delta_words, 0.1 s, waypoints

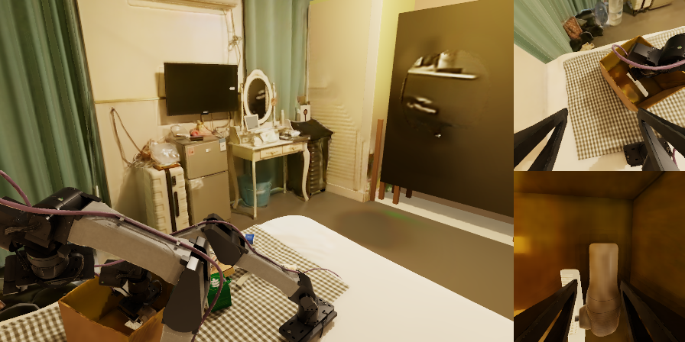R -369 741 789, -17 95 27, 48 -16 86, 56. L -414 410 530, -40 76 51, 86 13 49, 90. Camera 772, 0 32 95, 100 0 0

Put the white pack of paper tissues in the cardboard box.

R right 1 up 22 tipaway 0 open 1 L right 1 up 1 away 1 tipaway 0
